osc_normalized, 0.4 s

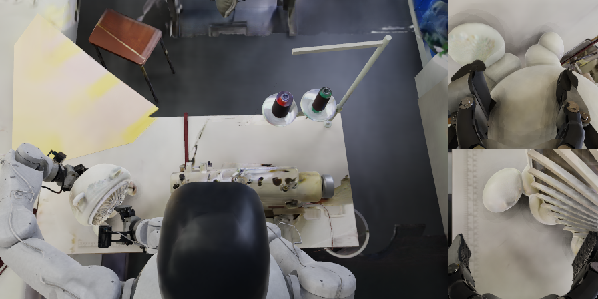R 223 345 87, 24 74 -63, 95 -5 30, 120. L 369 452 100, -7 -53 -85, 66 -66 36, 73. Camera 62 -28 1394, 31 0 -95, -2 -100 0

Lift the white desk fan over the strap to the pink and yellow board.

[-0.004, -0.006, -0.046, 0.000, 0.000, 0.000, -0.99, 0.002, 0.006, -0.037, 0.004, -0.001, 0.000, -0.19]
